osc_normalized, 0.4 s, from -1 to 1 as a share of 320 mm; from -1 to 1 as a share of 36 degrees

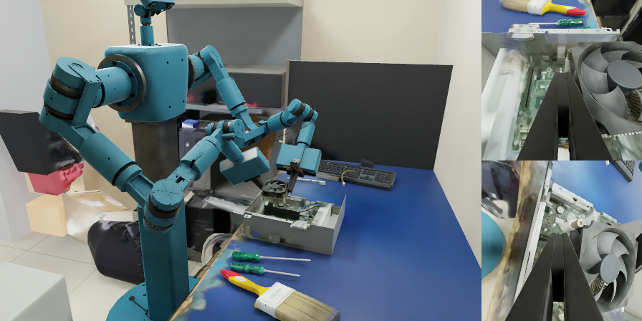R 406 7 145, 32 57 -76, 88 11 46, 0. L 513 10 145, -6 -74 -67, -100 5 4, 0. Camera 753 -1146 671, -32 88 -34, 94 34 0

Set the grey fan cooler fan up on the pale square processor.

[0.028, -0.045, -0.034, -0.124, 0.138, 0.017, 1.00, 0.025, -0.036, -0.034, 0.029, -0.008, 0.039, 1.00]
